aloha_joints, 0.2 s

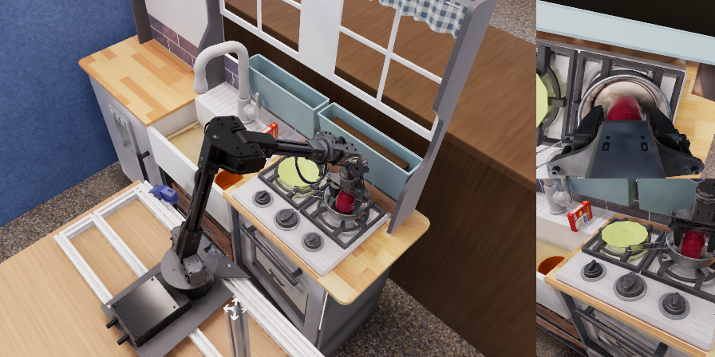R joints -15 17 13 7 47 -30, 355 -76 52, 19 2 -98, 21 -98 2, 48. Camera -178 -424 825, 43 49 -76, 75 -66 0
[-0.255, 0.304, 0.232, 0.116, 0.813, -0.531, 0.87]

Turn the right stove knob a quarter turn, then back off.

[-0.257, 0.280, 0.209, 0.112, 0.858, -0.525, 0.87]
